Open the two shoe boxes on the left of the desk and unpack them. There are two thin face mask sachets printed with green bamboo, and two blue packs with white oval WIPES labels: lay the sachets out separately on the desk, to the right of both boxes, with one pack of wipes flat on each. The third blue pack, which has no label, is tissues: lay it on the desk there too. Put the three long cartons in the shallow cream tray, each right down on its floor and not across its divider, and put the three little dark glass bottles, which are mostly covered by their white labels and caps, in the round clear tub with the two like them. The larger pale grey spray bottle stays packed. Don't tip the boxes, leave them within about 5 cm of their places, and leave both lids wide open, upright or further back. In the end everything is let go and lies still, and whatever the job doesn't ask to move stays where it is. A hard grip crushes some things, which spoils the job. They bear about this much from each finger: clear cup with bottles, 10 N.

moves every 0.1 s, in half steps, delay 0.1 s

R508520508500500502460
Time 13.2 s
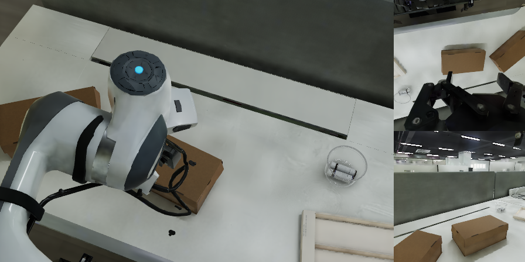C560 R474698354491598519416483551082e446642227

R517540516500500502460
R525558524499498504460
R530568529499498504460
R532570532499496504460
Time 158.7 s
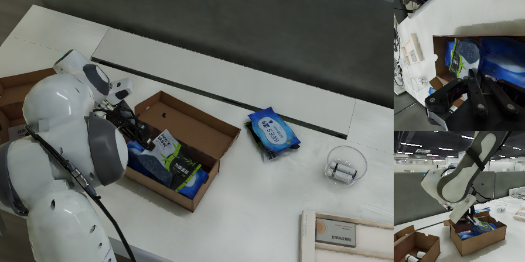C560 R468781402560572465439569539005e444662330

R488444508476496468494
R489450512475496464500
R495450515474496461500
R499462514480498471500
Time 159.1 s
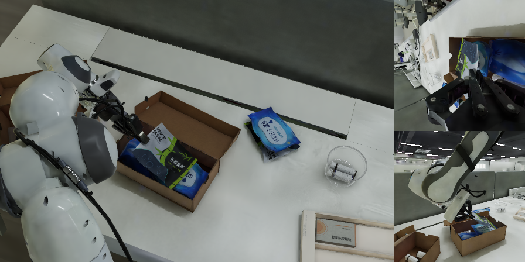C560 R465773402570558459451581531003e439667332

R503476513486498482496
R508482510490498492496
R511482505491498496496
R512480503493496496496
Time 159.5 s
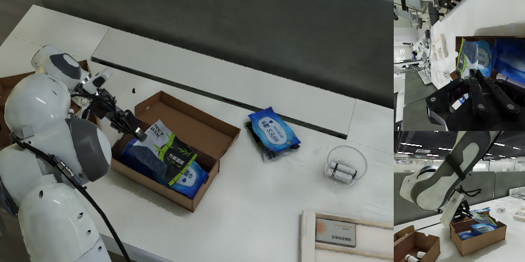C560 R464773404574552457456585529003e436673335

R508480500493496496496
R506484499495496497496
R500490498
R500496498
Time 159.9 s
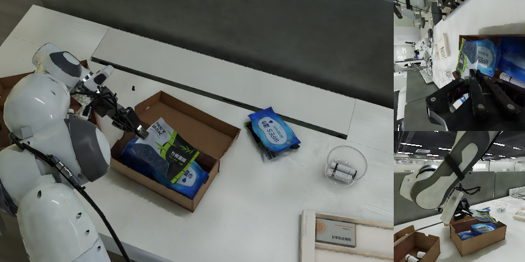C560 R465770404575550457457586526003e436673335

hold
hold
hold
hold
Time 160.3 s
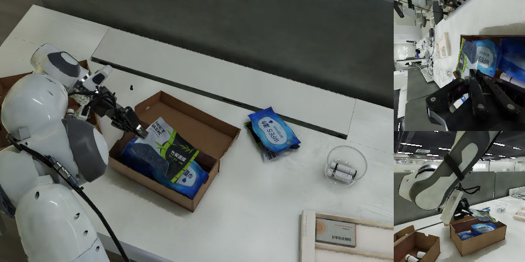C560 R465770404575550457457587525003e435673334

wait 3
R511502478
R522502456
R533500436
R537498424
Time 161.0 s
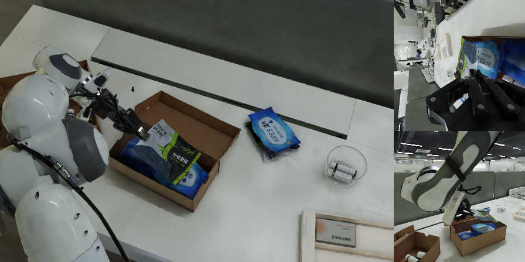C560 R468771401576547455458588523003e435672334

R539494417505502503496
R540492413507502504496
R540492413509502504496
R543494411509500504496
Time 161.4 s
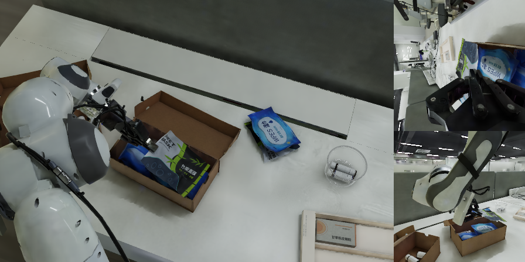C560 R474771391576546454459589521003e437665330

R544496414511494507496
R546496414511490507496
R548496414511484507496
R550496415509478506496
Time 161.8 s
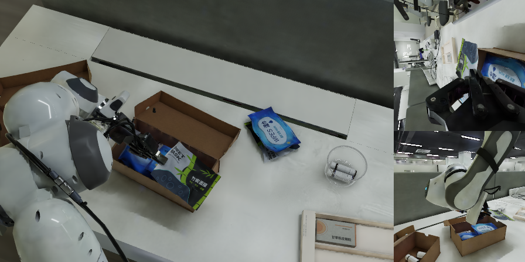C560 R480771383578546458458589519003e440657325

R553498420509474506496
R554498422510470508496
R556502424510470508496
R556504424510468508496
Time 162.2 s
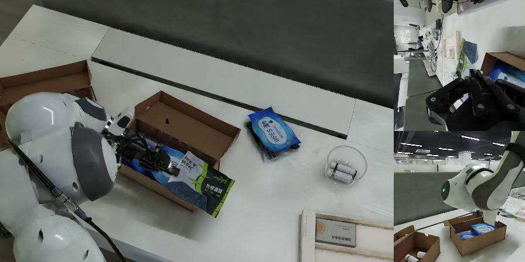C560 R490770374584545471456589512003e444648316

R554510424510470510496
R552516424510470510496
R548524423510480510496
R544528424510490510496
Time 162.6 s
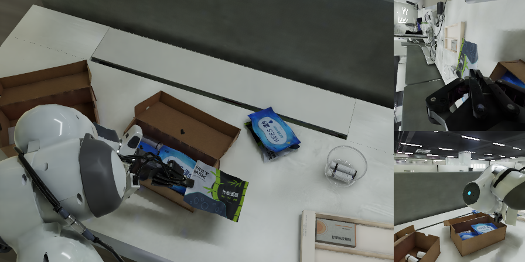C560 R500772366588545485455589504003e449643310

R541534427508498510497
R538538431508502510496
R538544433510504510496
R535548434510504508496
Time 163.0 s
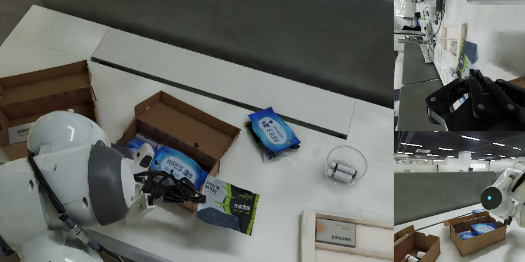C560 R507777357588546487454589503003e452641308

R535550434510504508497
R535554434508504508496
R532558440508504508496
R527558445506504508496
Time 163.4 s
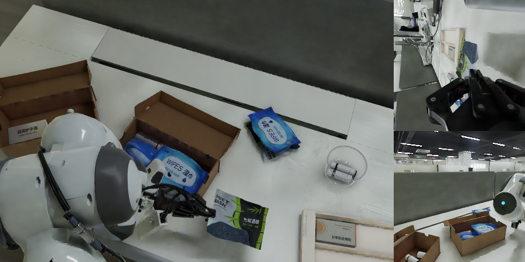C560 R513783349587547488453588503003e453642310

R521552453507504506496
R512550464507506506497
R506546473507506506497
R503544478507506506497
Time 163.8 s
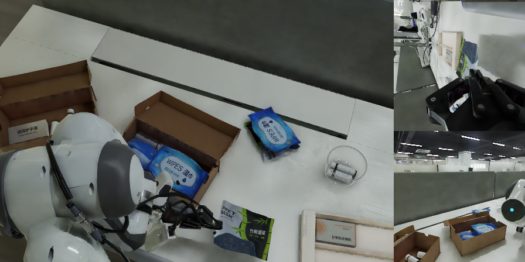C560 R516788344587547488453588503003e454644314

R502536484509506506497
R500534490509506506497
R499532494509506506496
R499534496509506506497
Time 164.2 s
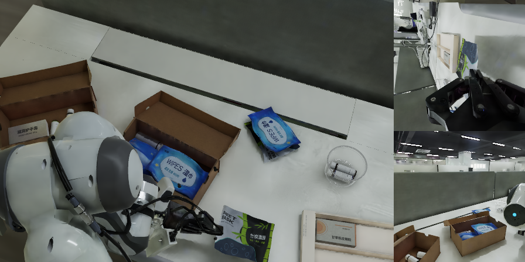C560 R517791343587547488453588503003e453647317

R499536496507506506497
R497534495506506508497
R497530495506506508497
R497524495509506506496
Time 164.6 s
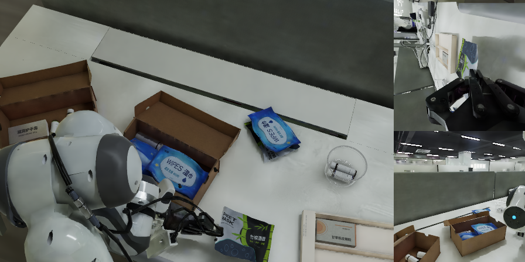C560 R517794343587547488453588503003e452648319

R497520495509504506497
R495518495509504506497
R495516493507506506497
R495516493506506508497
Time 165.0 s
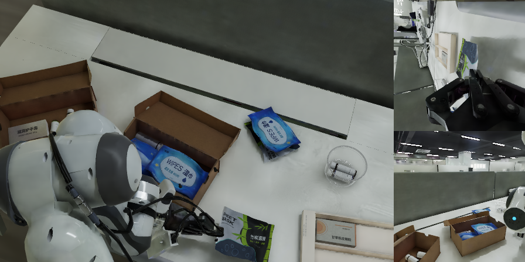C560 R517795343587548489452588504003e452649320

R495512493505506505497
R497508495503504503497
R497504497
R496502499
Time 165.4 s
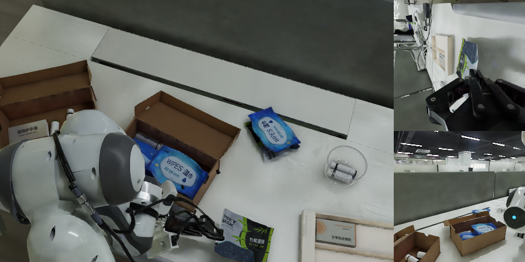C560 R517796342586550488451587507003e453649320

hold
hold
hold
hold
R498512500502500511523
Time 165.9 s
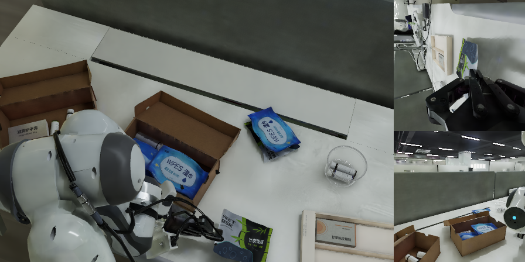C560 R516796342586550488451587507003e454649320

R496526499503500523523
R496534499505500532521
R497534497506500536512
R486522497504500530500
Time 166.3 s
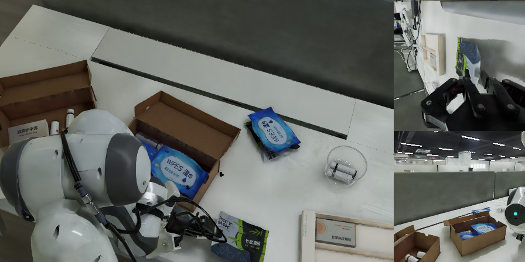C560 R515802343579561489440579508026e456649320

R476510499503500521500
R469500499501500513500
R460480503501498506500
R452464504
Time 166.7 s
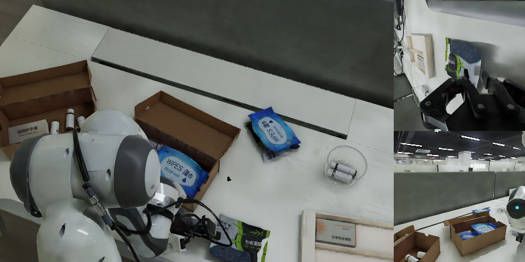C560 R512805343573567490433574510026e459649320

R459462499
R473464494
R486468489
R493472486
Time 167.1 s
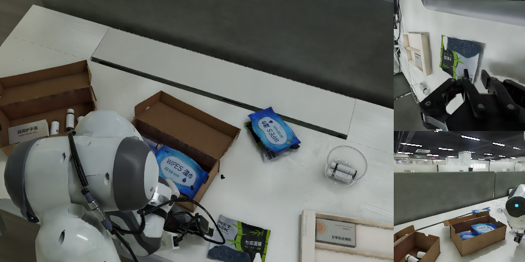C560 R508804345572569491432572512026e458647318

R495474487
R497476487494500499500
R496478491
R497484495
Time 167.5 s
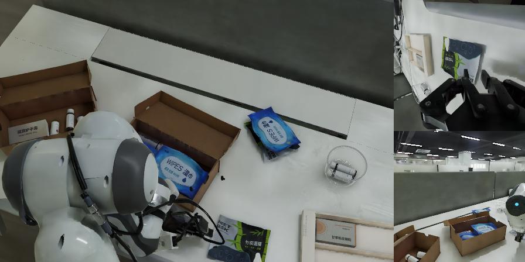C560 R508802344572569490432573510026e458646316

R498490498
R500496498
hold
R504504501
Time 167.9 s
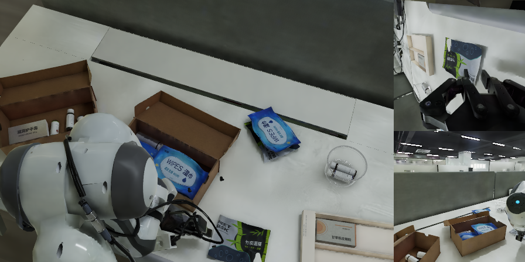C560 R507800343572569490432573510026e458644314

R504504501
R502504502
R500504502
R499504504
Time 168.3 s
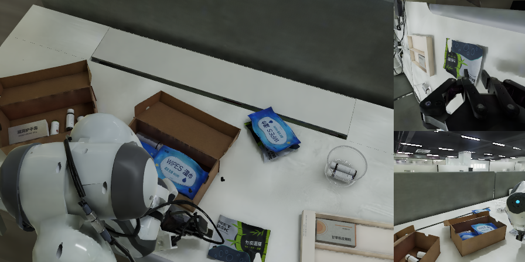C560 R507800343572568490432573510026e459644314

R500504502
R500504502
R502504502
R502504502
R502504502
R500504502
R500504502
R500504502
R500504502
R495480505502502502518
R490456508503504505518
R485434511503506507515
R483414511504506509506
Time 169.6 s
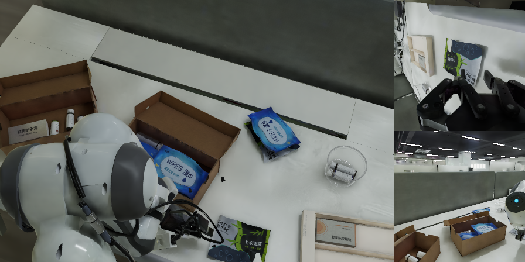C560 R507798344571569488431572511044e459642311

R481404510504508509500
R478400505504508509500
R472406508504510509500
R466414513504510509500
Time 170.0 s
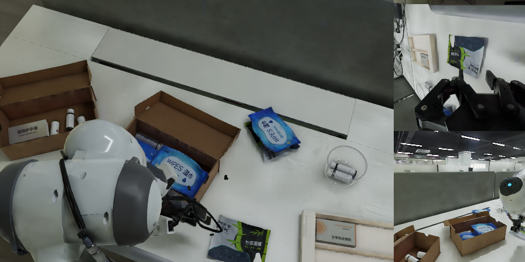C560 R504787349567573487429568516044e461637302

R462432524502510509500
R462444534502510509500
R460462549502508509500
R461474557501508506500
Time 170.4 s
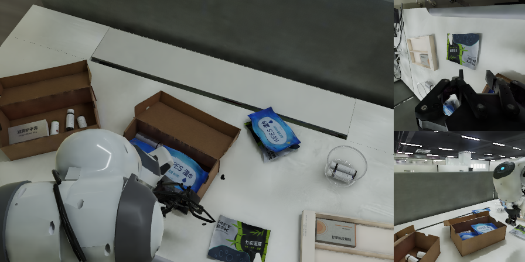C560 R497780355561578485425563521044e461634295

R462486559501508506500
R463496563499508504500
R463504565499508504500
R463508565497508503500
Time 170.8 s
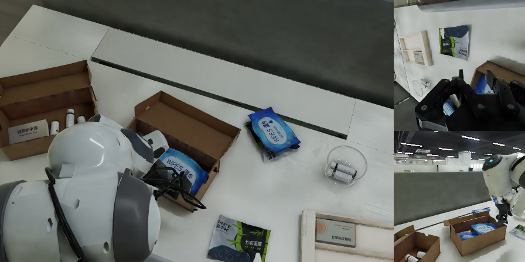C560 R491778365557581485423558526044e460635297

R462510567497510503500
R462508567497510503500
R462508569497510503500
R462508567497508503500
